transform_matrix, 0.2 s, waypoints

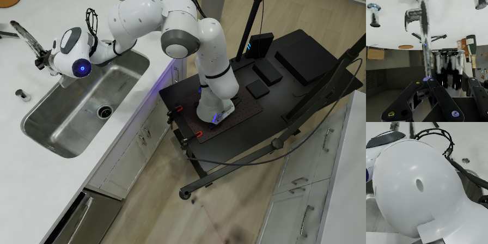R 635 -442 510, 42 -83 -37, 90 43 7, 41. Camera 414 448 1230, -21 -38 -90, -88 48 0
matrix: -0.101 0.901 0.422 0.635 0.363 0.428 -0.828 -0.442 -0.926 0.070 -0.370 0.510; gripper: 0.041

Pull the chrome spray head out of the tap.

matrix: -0.101 0.901 0.422 0.634 0.363 0.428 -0.828 -0.440 -0.926 0.070 -0.370 0.508; gripper: 0.001
